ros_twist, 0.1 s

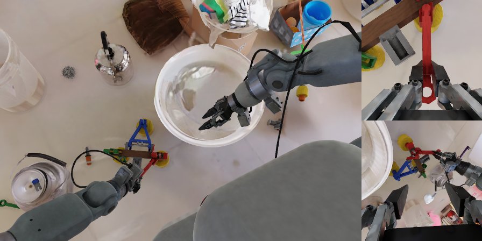R 310 -110 390, 7 70 -71, -63 59 51, 59. L 283 169 132, 18 -35 -92, -90 -44 0, 12. Camera 110 68 1198, 28 -14 -95, -44 -90 0

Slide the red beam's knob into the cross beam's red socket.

right_twist: {linear: {x: 0.000, y: 0.000, z: 0.000}, angular: {x: 0.00, y: 0.00, z: 0.00}}
right_gripper: {position: 0.060}
left_twist: {linear: {x: -0.002, y: 0.005, z: -0.021}, angular: {x: -0.16, y: -0.12, z: 0.04}}
left_gripper: {position: 0.000}
